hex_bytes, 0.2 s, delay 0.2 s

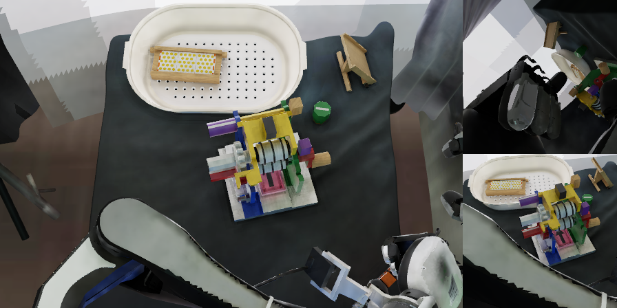R 288 686 239, -51 81 28, 0 33 -94, 44, tips 13 109 82, 16 39 87, 20 76 14, 36 76 4, 53 77 -6. L 205 780 112, 12 98 -13, 75 0 67, 14, tips 43 -90 60, 38 -49 62, 22 -65 6, 36 -66 -10, 51 -64 -22. Camera 843, -2 93 37, 100 2 0

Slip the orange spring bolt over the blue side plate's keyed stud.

8008008008008008007938008008008008008008008008008008008008008008007FE7F97FE800800800FFF800800800800800800800800800800800800800800800
